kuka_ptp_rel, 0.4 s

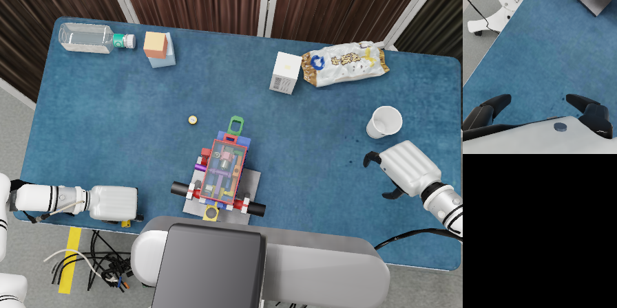R joints 34 -44 11 -85 54 -44 -130, 383 -314 190, -20 27 -94, 81 59 0, 66, tips -9 58 131, -9 142 137, -15 88 81, -33 87 76, -52 92 73. L joints -15 -102 -89 -43 -111 92 298, 227 255 10, -27 -6 -96, 21 -98 0, 41, tips -7 67 138, -6 129 146, 6 89 89, 23 90 84, 42 97 82. Camera 197 -20 1105, 21 3 -98, 13 -99 0

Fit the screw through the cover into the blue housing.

R: GRIP(63.7)
L: PTP_REL {A1 -0.16, A2 0.03, A3 -0.01, A4 -0.01, A5 -0.01, A6 0.01, A7 -0.14}
L: GRIP(0.0)
L: SET_thumb({thumb_x 0.0, thumb_y 9.7, thumb_z -2.2})
L: SET_index({index_x 0.5, index_y -9.1, index_z -2.9})
